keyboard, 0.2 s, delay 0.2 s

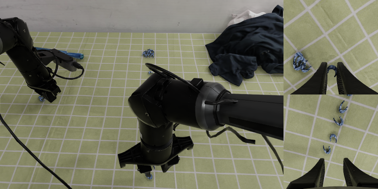R 25 476 229, 2 100 1, 97 -2 26, 28. L -264 490 452, 7 99 8, 79 -1 -61, 11. Camera 525, -1 73 68, 100 1 0

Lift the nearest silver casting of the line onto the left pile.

R> a1 f2 s1 k1 x1 L> a3 f2 w5 x11
